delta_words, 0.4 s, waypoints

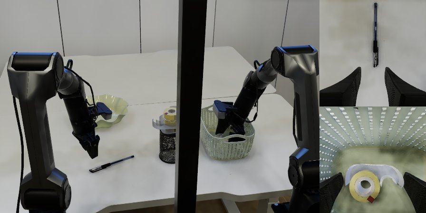R 212 709 1109, -39 92 -8, -15 3 99, 99. L -204 660 981, 14 98 10, 52 1 -86, 39. Camera 737, 0 47 89, 100 0 0

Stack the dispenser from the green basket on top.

R left 1 away 1 tipaway 1 close 16 L right 0 tipaway 0 close 1
